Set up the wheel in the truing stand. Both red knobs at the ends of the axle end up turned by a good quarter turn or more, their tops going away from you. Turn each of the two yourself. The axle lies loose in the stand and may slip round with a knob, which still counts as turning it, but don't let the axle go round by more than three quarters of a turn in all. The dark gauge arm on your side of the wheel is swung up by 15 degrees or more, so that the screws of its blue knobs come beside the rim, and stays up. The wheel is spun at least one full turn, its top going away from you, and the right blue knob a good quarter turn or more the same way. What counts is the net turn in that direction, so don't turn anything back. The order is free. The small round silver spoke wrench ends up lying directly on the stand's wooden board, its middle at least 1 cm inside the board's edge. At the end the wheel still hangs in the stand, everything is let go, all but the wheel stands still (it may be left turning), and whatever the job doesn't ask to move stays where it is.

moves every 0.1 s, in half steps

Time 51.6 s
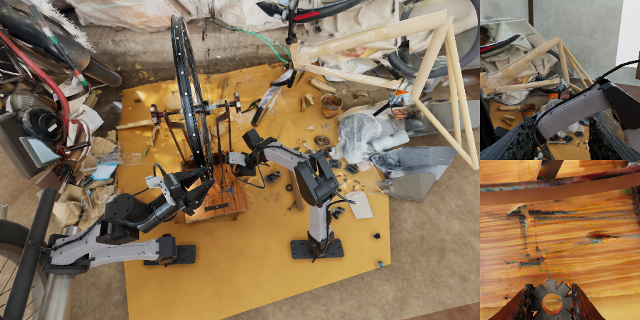C558 R489732371444583495492501600028 L477632313580478556557502418039

R474544497506496503500 L488498486508500487500
R478528501505498505500 L487484490508502487500
R481520504505500505500 L489472493507502489500
R486518502 L491470493507504491500
R492516501 L493470491507504491500
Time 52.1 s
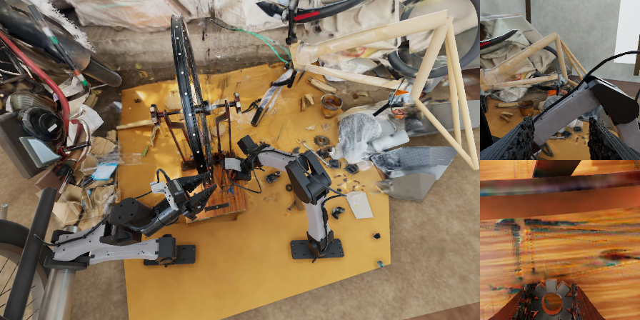C558 R484739370443582494489500599028 L478636312581479555557503418039

R496514498 L491470491507504491500
R501512496500502500500 L491470491507504491500
R501514494 L491470493507504491500
R503512494498500498500 L491470493507504491500
R509504491496502498500 L491470493507504491500
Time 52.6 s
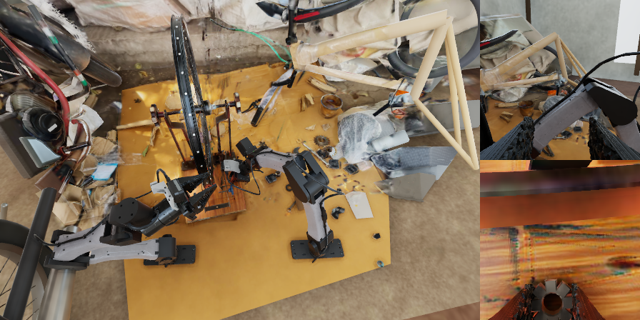C558 R482742370443582494489500599028 L478636312581479555557503418039

R514500488494502497500 L491470491507504491500
R513500490494502497500 L491470491507504491500
R513502490494502497500 L491470493507504491500
R513502490494502497500 L491470493507504491500
R513502490494502497500 L491470493505504491500
R513502490494502497500 L491470491505504491500
R513502490494502497500 L491470493505504491500
R513502490494502497500 L491470493507504491500
R511500489494500497500 L491470493507504491500
R509500489 L491470491505504491500
R509500489 L491470491505504491500
R507500489 L491470493505504491500
R508500487 L491470493507504491500
R508500487 L491470493507504491500
R508500487 L491470491505504491500
R507500489 L491470493505504491500
R507500489 L491470493505504491500
R507500489 L491470493507504491500
R508500487 L491470491507504491500
R508500487 L491470491505504491500
R507500489 L491470493505504491500
R507500489 L491470493507504491500
R507500489 L491470493507504491500
R507500489 L491470491505504491500
R507500489 L491470493505504491500
R507500489 L491470493505504491500
R507500489 L491470493507504491500
R507500493 L491470491507504491500
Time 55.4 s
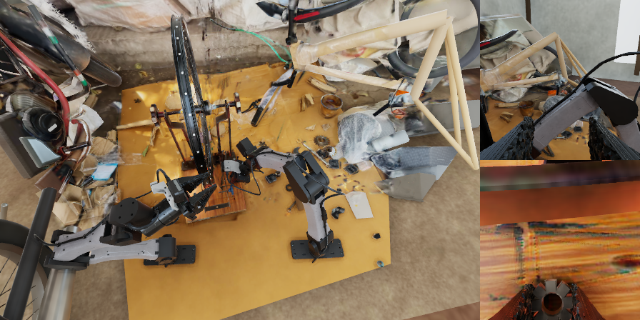C558 R483742369443582493489501599028 L478636312581479555557503418039

R505500495 L491470491505504491500
R502500496 L491470493505504491500
L491470493505504491500
R502498498500500498540 L491470493507504491500
R502498500500500500540 L491470491505504491500
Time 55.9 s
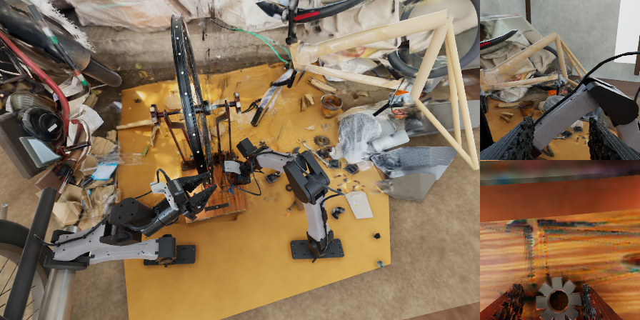C558 R483742367443582489488505599054 L478636312581479555557503418039

R498474518512500514540 L491470493505504491500
R493452539524500529524 L491470493505504491500
R496430550535498539516 L491470493507504491500
R496406564544498548505 L491470491505504491500
R495392556556494554500 L491470491505504491500
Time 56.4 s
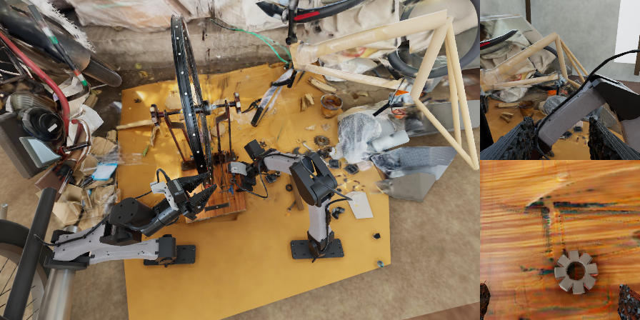C558 R489740365436577491490503599089 L478636312581479555557503418039

R492378543565486561500 L491470493505504491500
R495382526571482562500 L491470493507504491500
R495388520573478560500 L491470493507504491500
R496394514575478558500 L491470491505504491500
R496392512575476558500 L491470493505504491500
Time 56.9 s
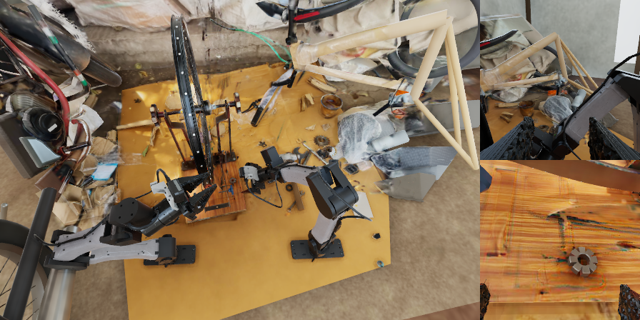C558 R494732361421562500486482597089 L478636312581479555557503418039

R499390508577478558500 L491470493505504491500
R501388506579476559500 L491470493507504491500
R502392502579476557500 L491470491505504491500
R504394501581476557500 L491470491505504491500
R495398493582476553500 L491470493505504491500
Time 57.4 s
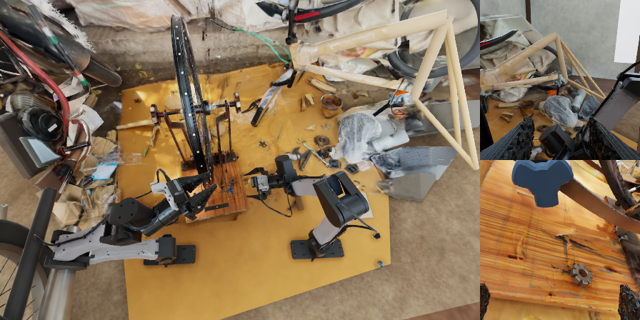C558 R499726354408538504484454587089 L478636312581479555557503418039

R486402486582476551500 L491470493507504491500
R476402485584474549500 L491470493507504491500
R472410482583474547500 L491470491505504491500
R466428483571474542500 L491470491505504491500
R460440481562476536500 L491470493505504491500
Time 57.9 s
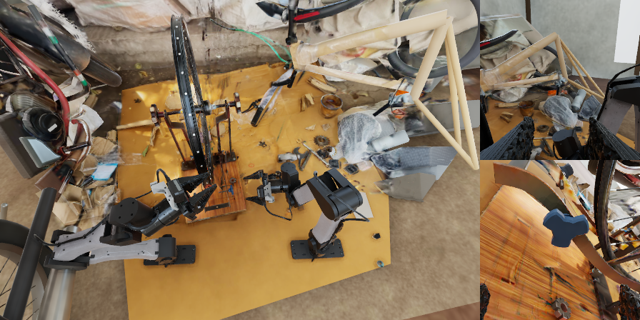C558 R497721348402518499486428568089 L478636312581479555557503418039

R454456484543474528500 L491470493507504491500
R451470486528476520500 L491470493507504491500
R460470495520482515500 L491470491505504491500
R457464505520484515500 L491470493505504491500
R457462508518484514500 L491470493505504491500
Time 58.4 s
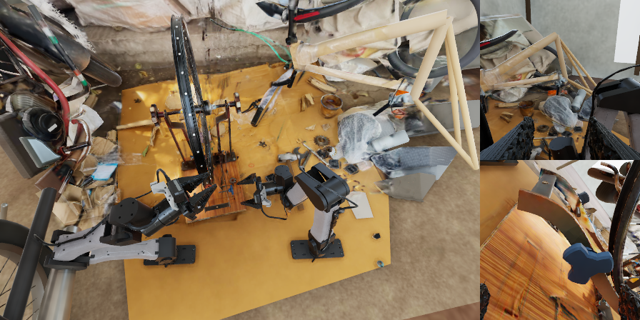C558 R491722343402514487481424563089 L478636312581479555557503418039

R453468508517484512500 L491470493507504491500
R461472507515486512500 L491470491505504491500
R466474510513490512500 L491470491505504491500
R468474512513492510500 L491470493505504491500
R466472514515492512500 L491470493507504491500
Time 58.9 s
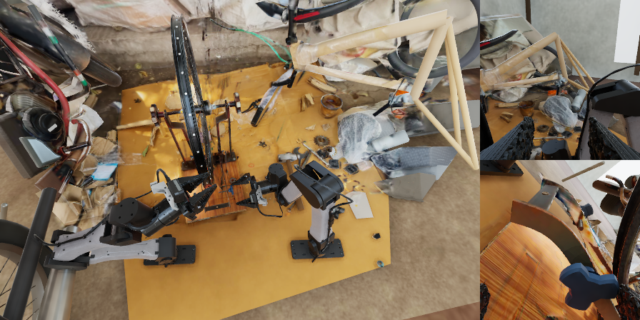C558 R486721342403513479477424560089 L478636312581479555557503418039

R470470514515494512500 L491470493507504491500
R479474519515500510500 L491470491505504491500
R487476524513506508500 L491470491505504491500
R486474526513506508500 L491470493505504491500
R486474526515506510500 L491470493507504491500
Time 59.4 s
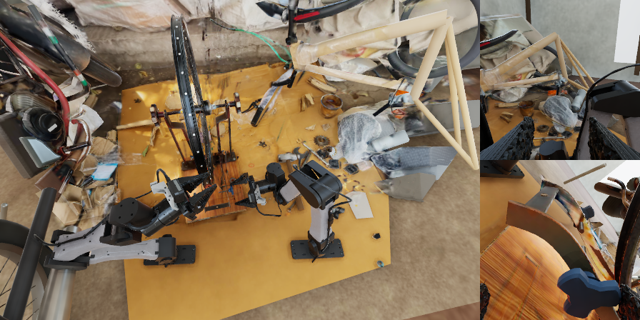C558 R485721342403513478476424561089 L478636312581479555557503418039

R487470524517506510500 L491470493507504491500
R487470524517506510500 L491470491505504491500
R485470524517506510500 L491470493505504491500
R485470524517506510500 L491470493505504491500
R487470524517506510500 L491470493507504491500
R486470526517506510500 L491470491505504491500
R486470526517506510500 L491470491505504491500
R485470524517506510500 L491470493505504491500
R485470524519506511500 L491470493507504491500
R485468524519506511500 L491470493507504491500
R486468526519506511500 L491470491505504491500
R486468526519506512500 L491470493505504491500
R486468526519506512500 L491470493505504491500
